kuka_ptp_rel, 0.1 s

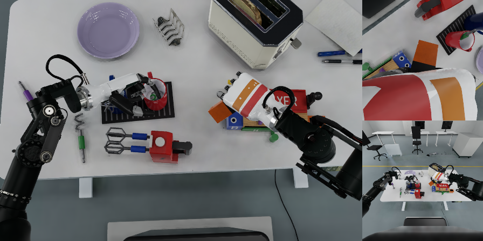R joints 48 -36 40 105 -127 32 -5, 431 -93 232, 11 29 -95, 54 78 30, 41, tips -51 102 197, -57 162 213, -55 106 159, -75 108 152, -96 111 146. L joints -44 24 -56 -64 65 -46 9, 436 89 238, -32 -95 -4, 86 -28 -43, 48, tips 34 102 189, 38 182 197, 42 129 142, 58 138 132, 77 146 123. Camera 166 35 1075, 26 -1 -97, -3 -100 0

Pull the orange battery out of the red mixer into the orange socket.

R: PTP_REL {A1 3.25, A2 1.61, A3 -1.12, A4 -0.87, A5 -1.28, A6 1.39, A7 0.99}
R: GRIP(21.8)
L: PTP_REL {A1 -1.75, A2 -2.56, A3 0.05, A4 3.00, A5 -2.20, A6 -0.89, A7 1.58}
L: GRIP(46.8)
